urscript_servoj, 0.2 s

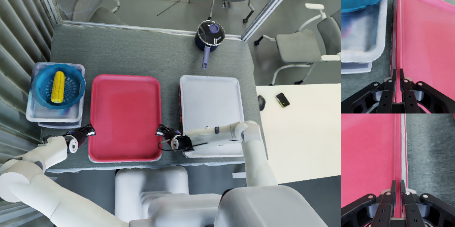R joints -71 -6 121 -90 -73 36 -39, 396 22 79, 57 27 -77, -1 -94 -34, 9. L joints -77 56 -141 -85 38 -8 11, 399 366 80, 57 -28 -77, 0 -94 34, 9. Camera 151 201 1140, 28 -20 -94, -5 -98 19
servoj([-1.2437, -0.1076, 2.1070, -1.5774, -1.2798, 0.6249, -0.6882]) # right
rq_move(229) # right
servoj([-1.3469, 0.9739, -2.4673, -1.4834, 0.6683, -0.1373, 0.1920]) # left
rq_move(229) # left

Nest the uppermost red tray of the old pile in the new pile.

servoj([-1.2468, -0.1107, 2.1056, -1.5820, -1.2785, 0.6238, -0.6900]) # right
rq_move(255) # right
servoj([-1.3501, 0.9756, -2.4675, -1.4850, 0.6655, -0.1388, 0.1922]) # left
rq_move(255) # left
